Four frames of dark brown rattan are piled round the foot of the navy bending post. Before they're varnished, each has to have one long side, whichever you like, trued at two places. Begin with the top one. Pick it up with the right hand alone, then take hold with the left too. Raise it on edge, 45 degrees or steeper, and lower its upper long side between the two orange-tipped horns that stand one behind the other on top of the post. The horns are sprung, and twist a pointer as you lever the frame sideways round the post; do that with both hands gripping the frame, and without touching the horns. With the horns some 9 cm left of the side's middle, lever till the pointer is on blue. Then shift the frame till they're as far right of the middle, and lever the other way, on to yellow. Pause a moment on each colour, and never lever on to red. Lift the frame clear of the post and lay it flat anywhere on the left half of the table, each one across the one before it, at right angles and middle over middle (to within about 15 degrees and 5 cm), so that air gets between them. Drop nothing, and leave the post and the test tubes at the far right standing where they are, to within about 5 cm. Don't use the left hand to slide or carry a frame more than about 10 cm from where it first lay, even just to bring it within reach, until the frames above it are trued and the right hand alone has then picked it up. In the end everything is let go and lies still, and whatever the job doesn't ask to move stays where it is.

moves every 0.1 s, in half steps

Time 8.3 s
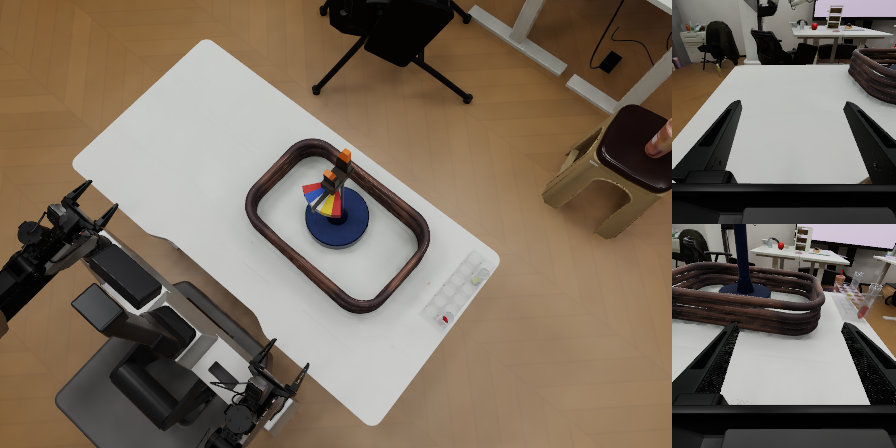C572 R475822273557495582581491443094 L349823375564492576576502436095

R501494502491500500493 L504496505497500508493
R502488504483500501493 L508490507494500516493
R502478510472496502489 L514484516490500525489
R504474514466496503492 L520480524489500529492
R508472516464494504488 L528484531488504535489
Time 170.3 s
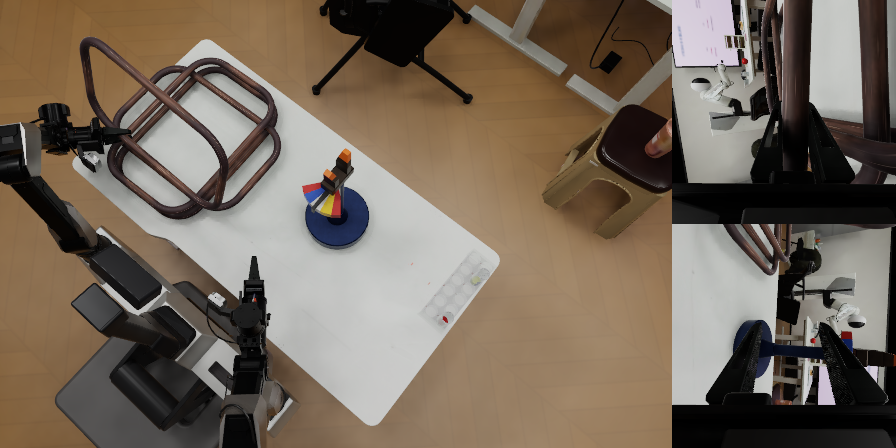C572 R451810325491525596514405526052 L357832423593530523474595484019

L500500496
hold
hold
hold
hold
L498504501494500505490
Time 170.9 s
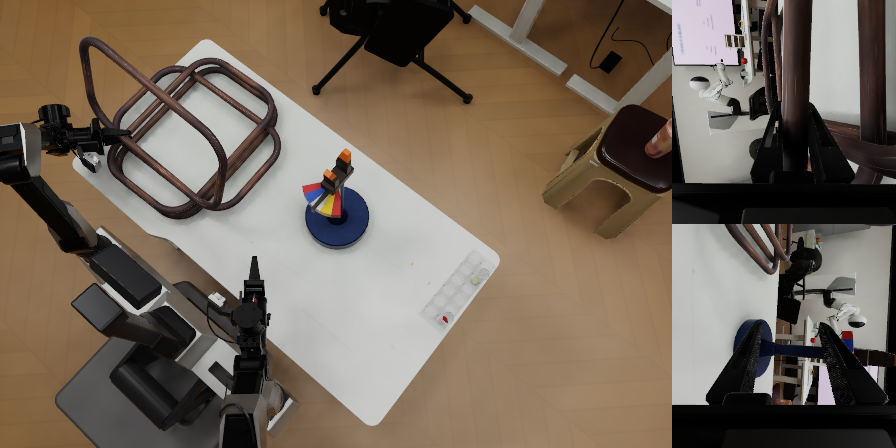C572 R451810325492525596514405526052 L357833422593529523475595482019

L498510501486500509490
L497518504480498514490
L497522504476498516490
L499522503475500516490
L499516503475500516490
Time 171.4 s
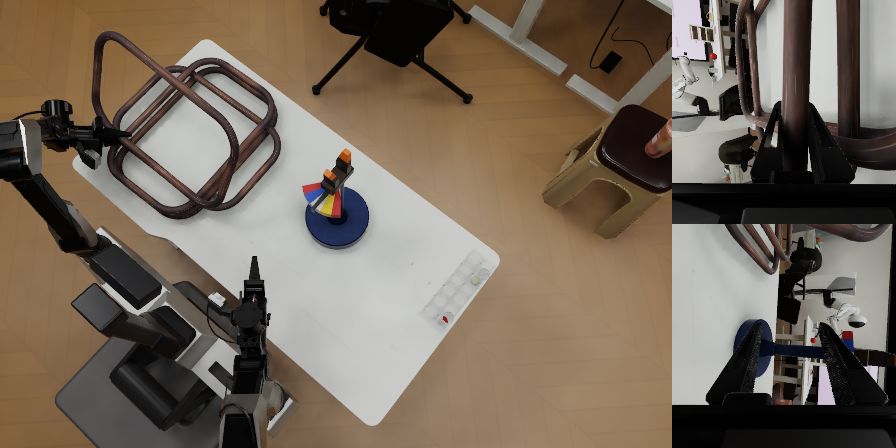C572 R451810325492525596514405526052 L355837422588545518464586464019

L499514503475500516490
L501512502475500518490
L503510501475500518490
L503508501475500518490
L501508502477500517490
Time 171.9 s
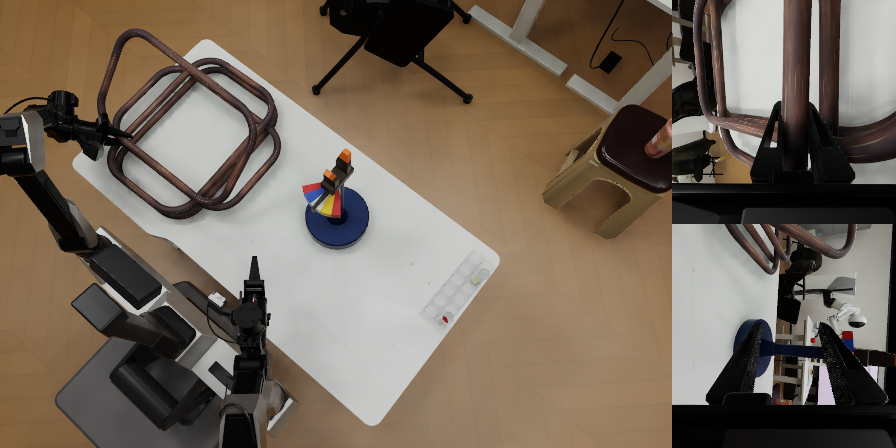C572 R451810325492525596514405526052 L354840421579561507452568445019

L501508502477502517490
L503506501477502517490
L503506501478502519490
L503506501480502518490
L501506502479502517490
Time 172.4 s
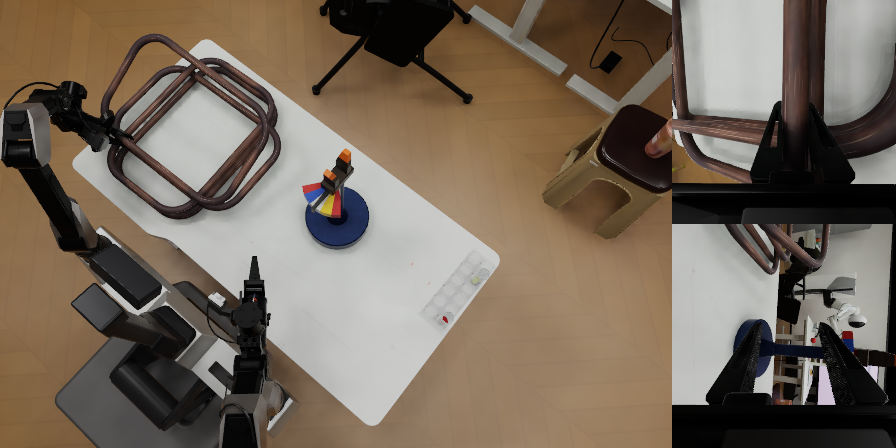C572 R451810325492525596514405526052 L354842421569572493444547431019

L501506502481502516490
L501506502482502517490
L501504502484502517490
L501504502483502515490
L501506502483502515490
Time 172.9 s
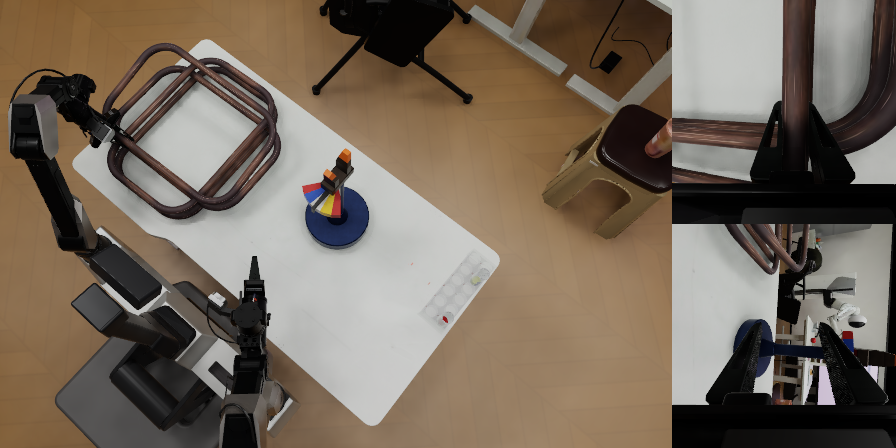C572 R451810325492525596514405526052 L353842420559578480441525424019

L501506502484502514490
L501504502486504513490
L501504502486504513490
L501504502488504512490
L500506500490504511490
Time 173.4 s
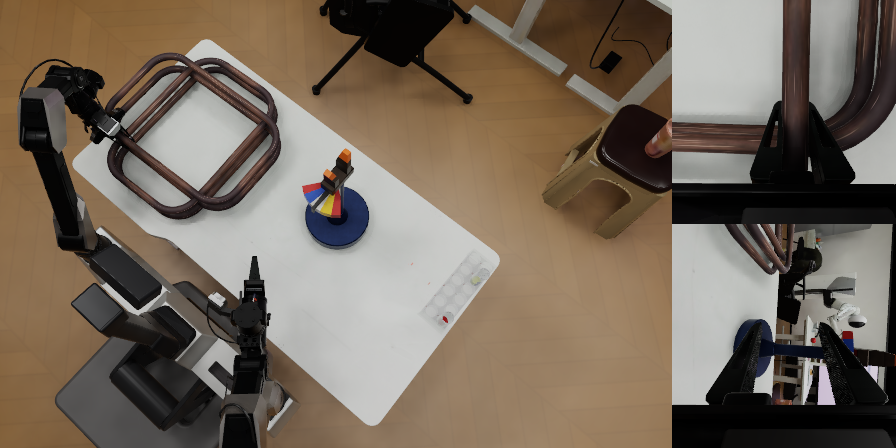C572 R451810325492525596514405526052 L353843419552580469439509421019

L500504500496504506490
L498504501500504504490
L498506501
L498506501
L497506499
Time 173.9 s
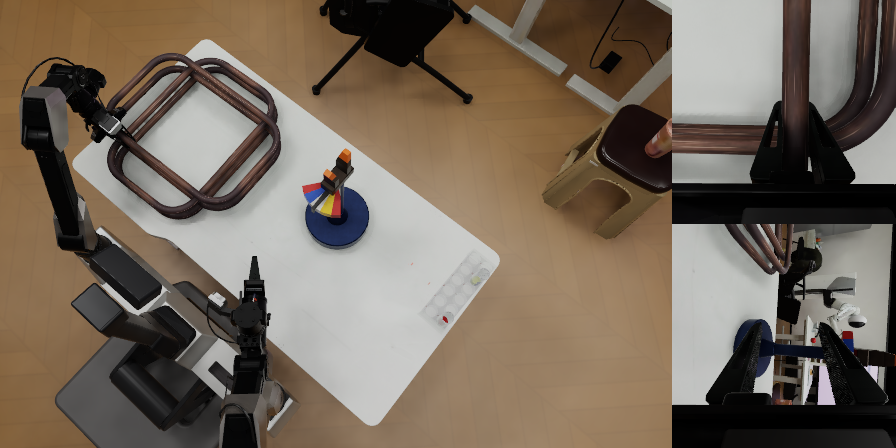C572 R451810325492525596514405526052 L353843420551580468439508421019

L497504499
L497504499
hold
hold
hold
L498500501500500500534
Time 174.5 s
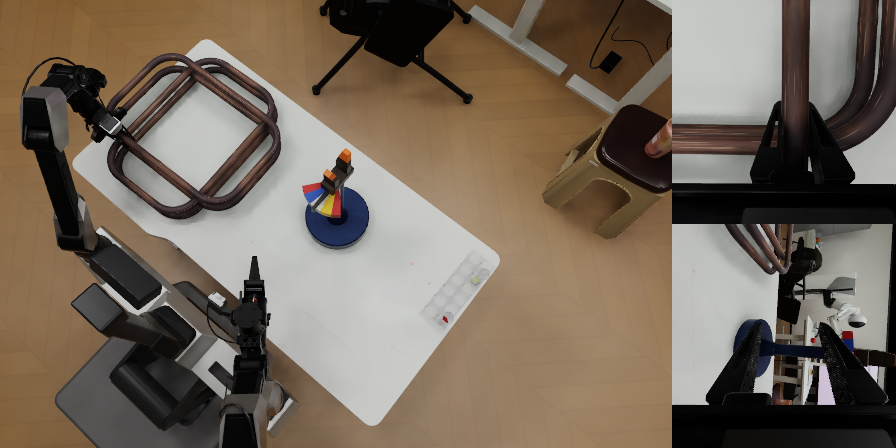C572 R451810325492525596514405526052 L353843420550581468438508422022

L498500501500500500534
L502498499500498500527
L502500499500498500507
hold
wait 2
L490482507506500499500
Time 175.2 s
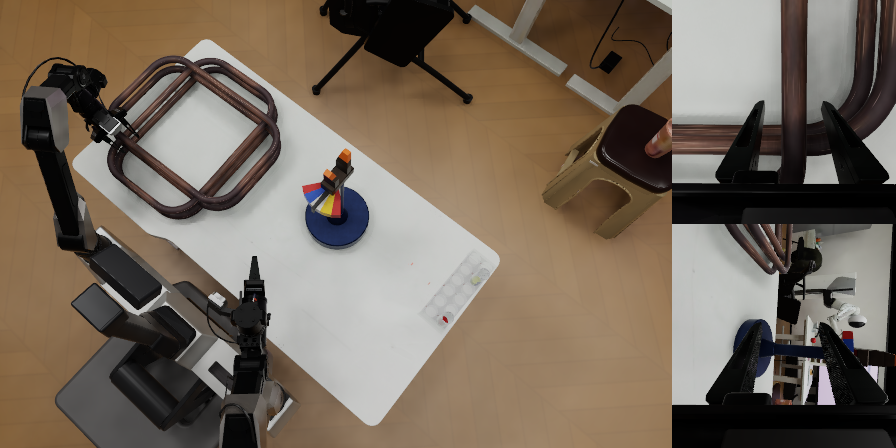C572 R451810325492525596514405526052 L353843420549581468437507422052

L478464515513500499500
L471446523522498496500
L465438525528498498500
L474442519530498497500
L483450515530498497500
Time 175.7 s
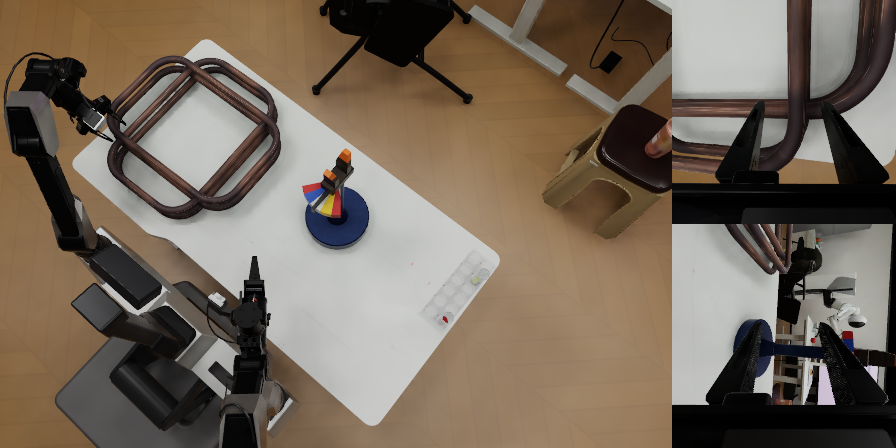C572 R451810325492525596514405526052 L347831424551584484438523425052

L491456509530500497500
L495460504530500497500
L496468502523500498500
L496474502519500498500
L498486501510500498500
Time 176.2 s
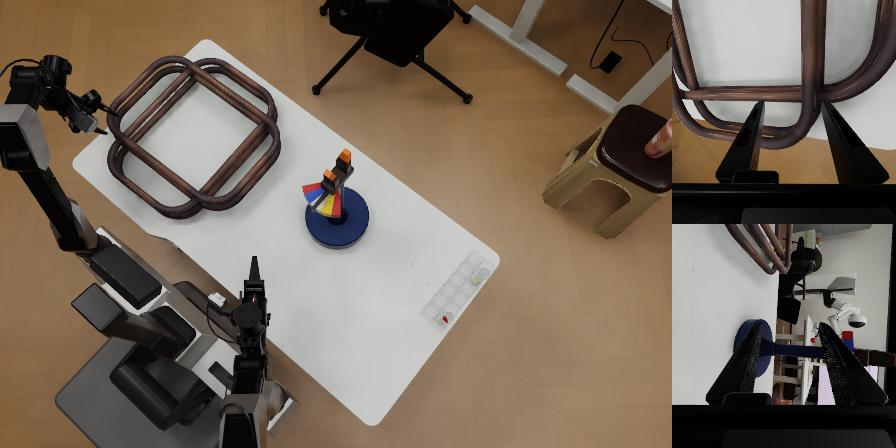C572 R451810325492525596514405526052 L347823425552585500438538432052

L497496499
hold
hold
hold
hold
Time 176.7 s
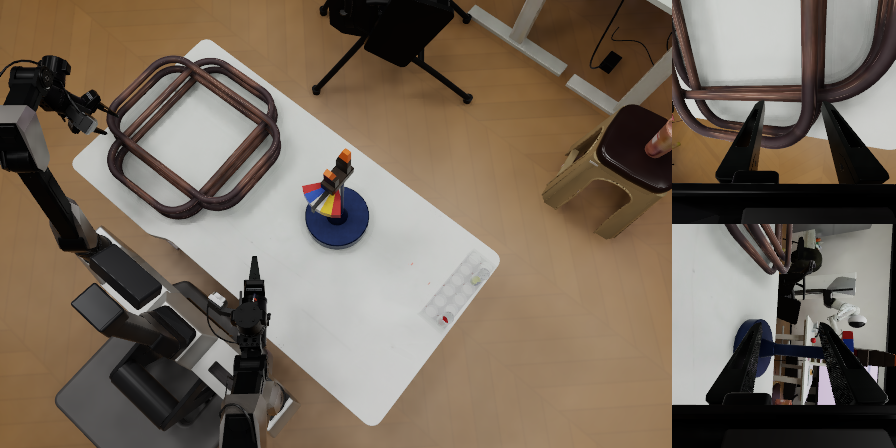C572 R451810325492525596514405526052 L346823425553585501438539432052

hold
hold
hold
hold
hold
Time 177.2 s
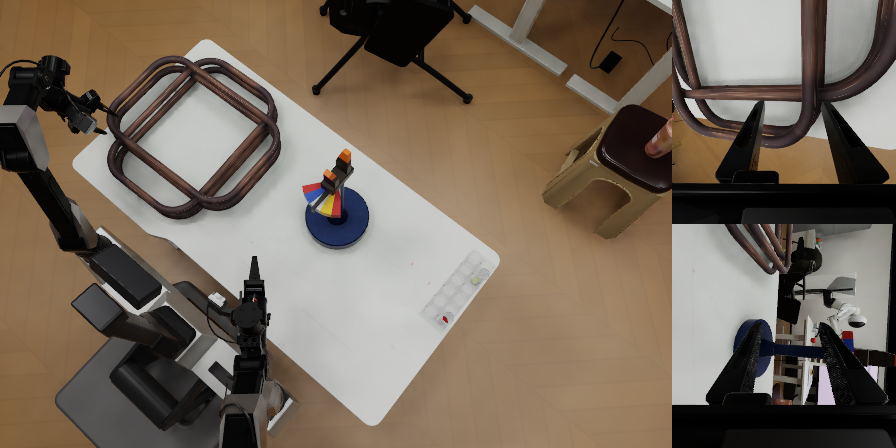C572 R451810325492525596514405526052 L346823425553585501438539432052

hold
hold
hold
hold
hold
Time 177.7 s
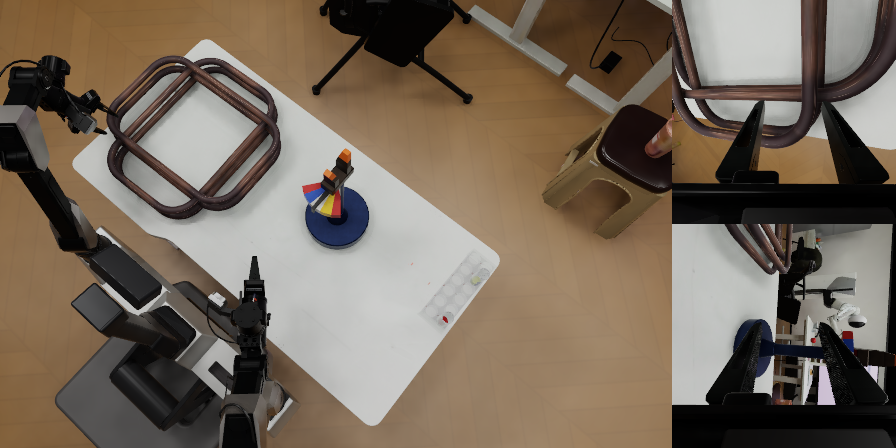C572 R451810325492525596514405526052 L346823425553585501438539432052

done
